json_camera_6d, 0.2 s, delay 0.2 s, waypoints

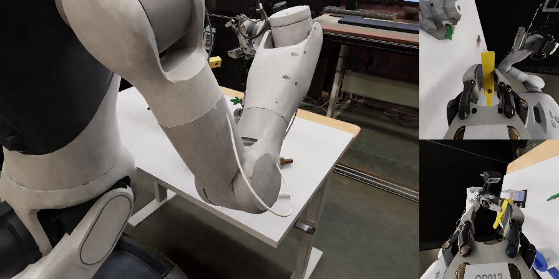R 59 -268 845, -42 -27 86, 31 85 42, 61. L -11 -219 914, 68 64 -38, 15 -61 -78, 25. Camera 490, 0 -85 -53
{"right": {"position": [0.059, -0.268, 0.845], "rotation": [0.853, -0.442, 0.278, 0.307, 0.855, 0.419], "gripper": 0.061}, "left": {"position": [-0.011, -0.219, 0.914], "rotation": [0.723, -0.468, 0.508, 0.147, -0.614, -0.775], "gripper": 0.025}}

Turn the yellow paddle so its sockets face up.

{"right": {"position": [0.011, -0.239, 0.836], "rotation": [0.864, -0.328, 0.382, 0.109, 0.863, 0.494], "gripper": 0.047}, "left": {"position": [0.018, -0.249, 0.911], "rotation": [0.677, -0.434, 0.595, 0.058, -0.774, -0.631], "gripper": 0.000}}
